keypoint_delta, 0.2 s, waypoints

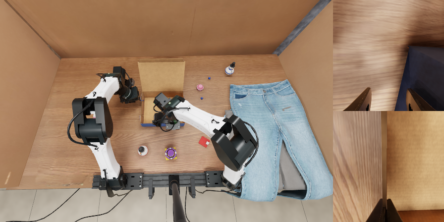R 20 762 229, -1 100 4, -1 -4 100, 3. L -179 783 374, 33 94 7, 93 -34 15, 34. Camera 826, -1 93 36, 100 1 0

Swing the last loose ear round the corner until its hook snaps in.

R501500500501500505501501496 L508497496513493497506500497
